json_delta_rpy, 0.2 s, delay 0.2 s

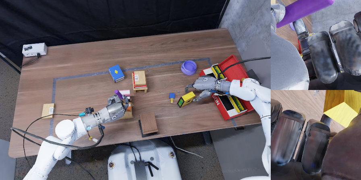R 482 -313 90, -6 20 -98, -93 -37 -2, 52, tips -58 -134 241, -54 -196 241, -25 -147 137, -3 -149 134, 15 -155 126. L 480 87 230, 94 -25 -25, -14 -92 38, 13, tips -66 156 224, -70 181 226, -35 153 129, -16 156 127, 5 164 120. Camera 117 77 1038, 43 -8 -90, -18 -98 0

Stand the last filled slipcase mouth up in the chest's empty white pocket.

{"right": {"position": {"x": -5.5, "y": 14.7, "z": -2.0}, "rotation": {"roll": -7.4, "pitch": -4.1, "yaw": 0.0}, "grip": 0.58}, "left": {"grip": 0.00}}
